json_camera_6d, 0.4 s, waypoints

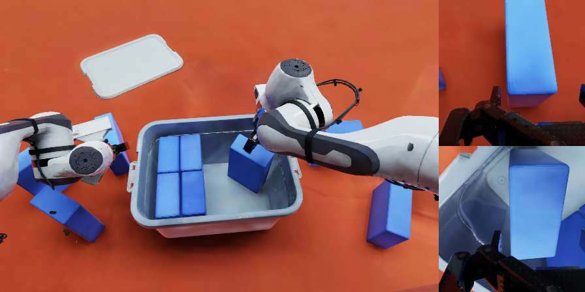R 118 -11 862, -14 47 87, -58 68 -46, 87. L -398 20 943, -24 -4 97, 92 -33 22, 88. Camera 980, 0 -56 -83
{"right": {"position": [0.118, -0.011, 0.862], "rotation": [0.804, 0.567, -0.176, -0.577, 0.675, -0.460], "gripper": 0.087}, "left": {"position": [-0.398, 0.020, 0.943], "rotation": [-0.314, -0.941, -0.122, 0.918, -0.334, 0.215], "gripper": 0.088}}

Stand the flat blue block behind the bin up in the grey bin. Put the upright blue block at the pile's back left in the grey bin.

{"right": {"position": [0.113, 0.008, 0.890], "rotation": [0.804, 0.569, -0.174, -0.577, 0.675, -0.461], "gripper": 0.088}, "left": {"position": [-0.399, 0.023, 0.950], "rotation": [-0.313, -0.942, -0.120, 0.917, -0.332, 0.219], "gripper": 0.088}}
